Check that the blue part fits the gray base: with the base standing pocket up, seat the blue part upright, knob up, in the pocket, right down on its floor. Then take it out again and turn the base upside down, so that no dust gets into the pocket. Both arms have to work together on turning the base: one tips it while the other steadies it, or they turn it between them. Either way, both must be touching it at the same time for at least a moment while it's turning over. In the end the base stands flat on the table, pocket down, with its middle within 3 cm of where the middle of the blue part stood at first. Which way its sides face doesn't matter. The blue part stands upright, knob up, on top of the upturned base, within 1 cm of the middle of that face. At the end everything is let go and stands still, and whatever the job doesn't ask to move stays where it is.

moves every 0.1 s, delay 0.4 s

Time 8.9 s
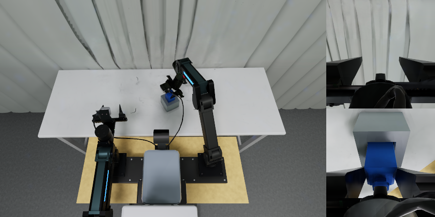C563 R508741399461590480545499411045 L432704363497505600400501497084

R501505499
R501504500
R501504500
R502504500
R502503500
R502503500
R501503500
R501503500
R501502499
R501502499
R501502499
R501502499
R501502499
R501502500
R501500500 L501501501498500497500
R501497501 L503502502496500495500
R500493502 L506503504492501488500
R500489503 L508505506489500483500
R501485503 L511507508487500479493
R500481502 L512507509486499478493
R498476502 L513507511486497478493
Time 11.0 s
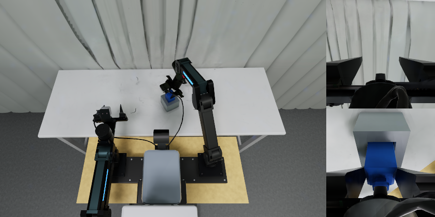C563 R508741399462590480546499411045 L433705364499509600400505498084

R498474502 L514507512486496478500
R498471500 L515507513486495478494
R499471497 L517506514486495478500
R499474497499505502490 L519507514486494478495
R500479498499508502490 L521508514485494478500
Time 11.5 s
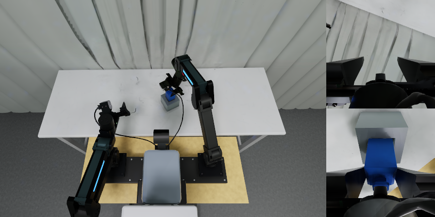C563 R508736401465591480546499411045 L439710368505531595407536493076

R506483508499517502490 L522508515485493478495
R511486517500525503490 L524509515485493478500
R516491525500531503490 L526509515485493479494
R517492528501532503490 L527509515485493479500
R516493529501532503490 L528510515485492479495
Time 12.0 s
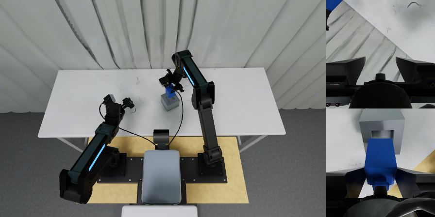C563 R509729402464592482541498409045 L448714375512549586425562475068

R517493529501532503490 L529511515485492479500
R518495530502532503490 L530512515484492479494
R519497531502532503490 L531511516484492479500
R526511541502531502490 L533512516484491480494
R532524551502529502490 L534513515483491480500
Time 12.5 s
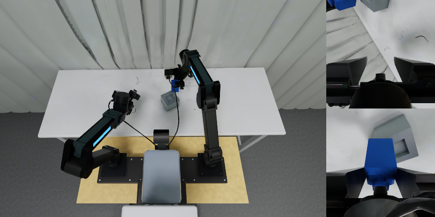C563 R517730413461592500496498400045 L460719383523563574452574452060

R534536550502526502490 L534513516483491481494
R532537545502524502490 L534512516483491481500
R517525531503514503490 L534513515483490481495
R506516517503506503490 L533513515483490481500
R499507508503501503490 L532512515483490481500
